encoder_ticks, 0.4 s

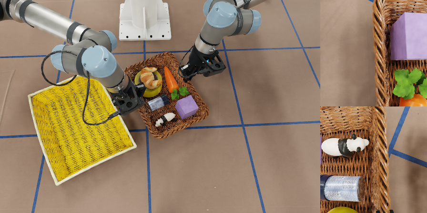R joints 39 -44 78 -76 125 43, 506 -51 79, -10 22 -97, 37 -90 -24, 15. L joints -32 -113 -103 -110 -110 -96, 412 168 78, 9 -21 -97, 38 -89 23, 16. Camera 872 2 803, -42 5 -90, 7 100 3
2486,1549,2931,1187,3476,2543,15,1687,759,874,800,797,955,16

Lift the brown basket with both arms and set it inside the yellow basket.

2495,1546,2954,1169,3486,2535,0,1680,752,858,820,791,959,0
